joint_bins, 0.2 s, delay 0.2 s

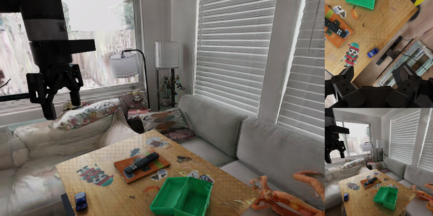R joints -203 -117 115 -89 -90 17, 329 6 328, 1 -1 -100, -64 -77 0, 85. Camera 322 -485 488, 45 82 -35, 87 -49 -2

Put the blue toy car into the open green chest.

133 130 149 106 128 164 228
